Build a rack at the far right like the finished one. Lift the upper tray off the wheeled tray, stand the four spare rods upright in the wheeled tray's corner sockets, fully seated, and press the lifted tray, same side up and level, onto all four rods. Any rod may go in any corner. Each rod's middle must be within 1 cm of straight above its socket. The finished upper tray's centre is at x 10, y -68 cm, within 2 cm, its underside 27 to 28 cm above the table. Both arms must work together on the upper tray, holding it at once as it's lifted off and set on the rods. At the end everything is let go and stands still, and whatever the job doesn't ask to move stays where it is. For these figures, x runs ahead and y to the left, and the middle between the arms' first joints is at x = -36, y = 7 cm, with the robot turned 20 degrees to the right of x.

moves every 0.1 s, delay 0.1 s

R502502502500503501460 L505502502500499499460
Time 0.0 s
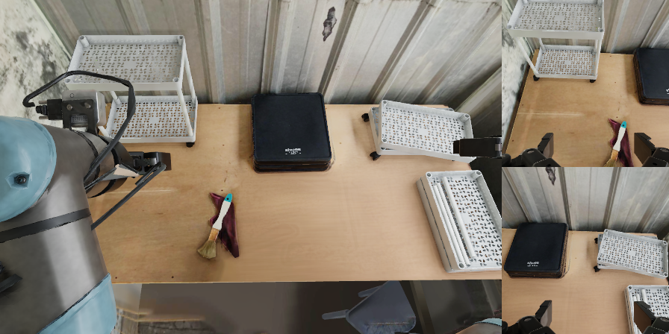C562 R603612323496586551600501506088 L454616313496588547600500509088

R505505504500505503460 L511504504500499497460
R512511510500512507460 L526511510500496493460
R519518515500519511490 L540517515499495489490
R528526523499529516460 L560525523498492483460
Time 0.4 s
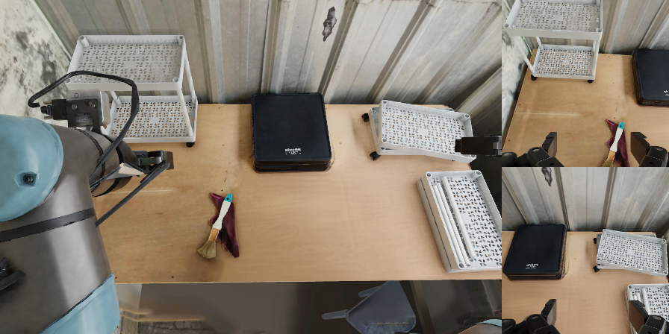C562 R605612324496585552600503502073 L457617314498588548599497510074

R536533529499537520469 L577531528497490479469
R542538534499543524483 L591536533496488475483
R547541537499547526488 L600539536495486473488
R549542539500549528491 L606540537493485472490
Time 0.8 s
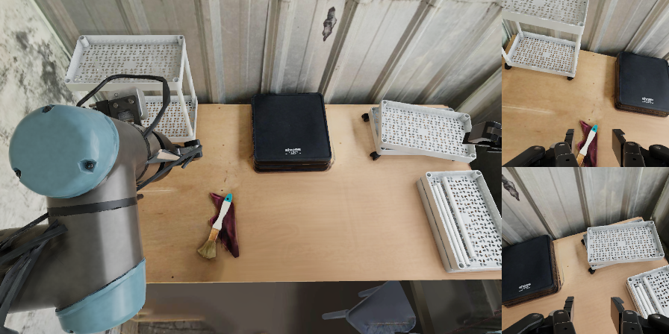C562 R612619330497585552595518474041 L473624321508588546597482518042

R551542540500551529500 L609541538491485471500
R551542540501552529500 L611541538489485472500
R552542540501552529500 L611540539487485472500
R552542540501552529500 L612539539485485473500
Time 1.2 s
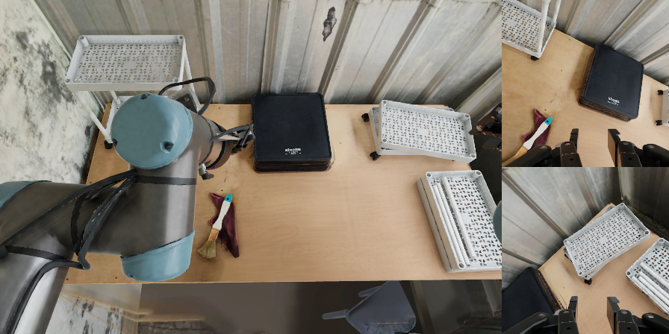C562 R623629340499585552570538439035 L498633331524587543587461531036

R552542540502552529500 L612539539484485473500
R551542541502552530500 L611540539482486474500
R551543541502552530500 L611540539480486475500
R551543541503551530500 L610541539478486476500
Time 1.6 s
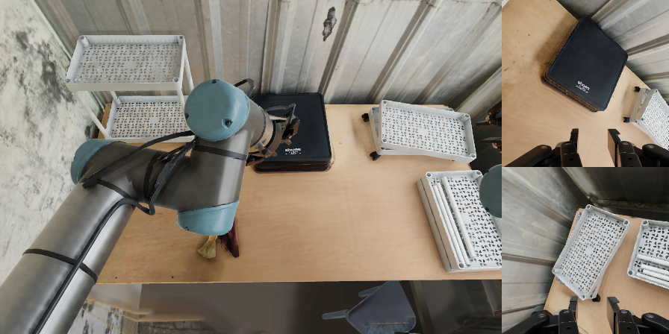C562 R635639350501585553527551418035 L524643341538585536571448547036

R552543541503551530500 L610542538477486478500
R552544541504551529500 L610543538476486479500
R552545541504551529500 L609544538474487480500
R552547541504551529500 L608546538473487482500
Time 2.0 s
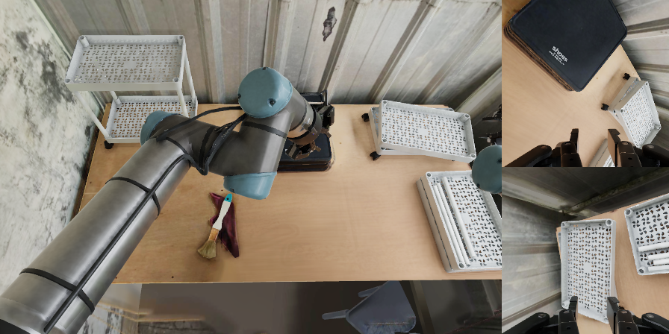C562 R647650360503584554478553418035 L551652351551582526554446564036

R552549541505552530500 L608548538472488483500
R552551541505552530500 L607550537471488485500
R551554541506552530500 L606552537470489486500
R551557541506551530500 L604555536469489488500
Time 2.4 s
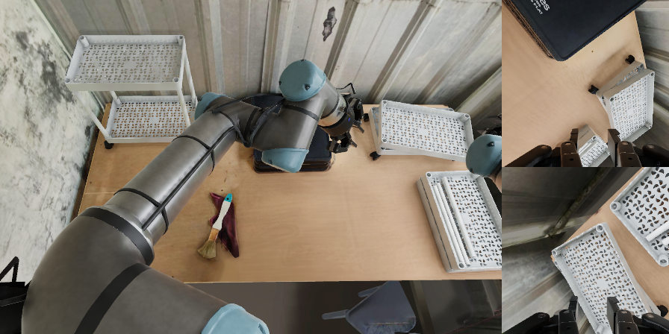C562 R659661370505584554434544439035 L576663361561578514539455580036

R551560541506551530500 L603557535469489489500
R551562541507550530500 L600559534468490491500
R551564540507549529500 L598560533469491492500
R546560536507545526500 L587556530471492494500
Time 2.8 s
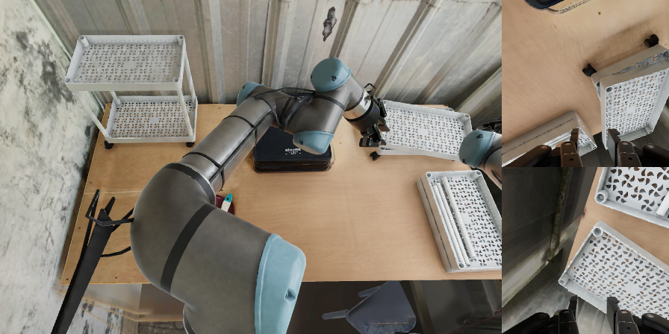C562 R671675380508583555407526475035 L601676370568573500528474592036

R541555532506540523500 L577551526474493495500
R532544525505531518500 L559541520480495497500
R525534519504524514500 L545532514485496498500
R516522512502515509500 L529521508490498499500
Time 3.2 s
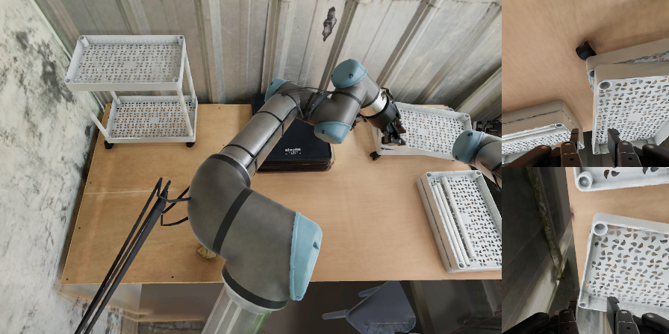C562 R681688388511582556401506509035 L620688377572568489521493598036

R510513508501509505500 L517513505494499499500
R506507504501505503500 L509508502497499500500
R503503502 L504504501
R502502501 L502503500
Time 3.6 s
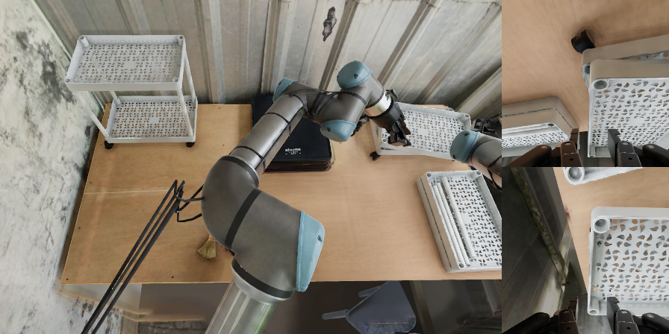C562 R684692390511582556402500519035 L625692379573567486520499598036

R502501501 L501502500
hold
hold
hold
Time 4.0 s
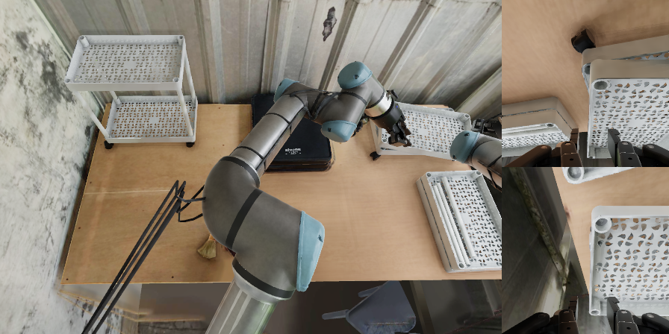C562 R684693391511582556402500520035 L625692379573567486519500598036

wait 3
R499505499 L499504499
R499510499 L498509499
R499519498 L498516498
R499527496 L497522498
R499530497 L497525499
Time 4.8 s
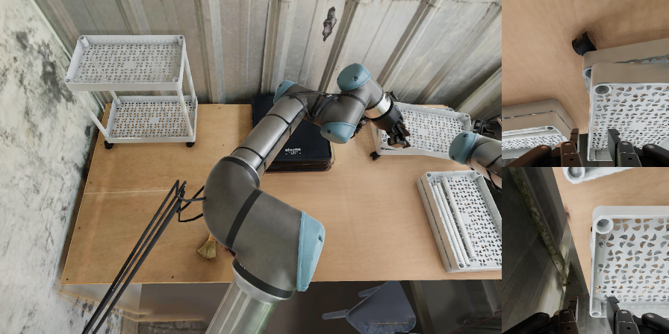C562 R684694391511582557402500520035 L625694379573567486519500598036

R499530497 L498526499
R499526498 L498523500
R499522498 L499519500
R499516498 L499513500
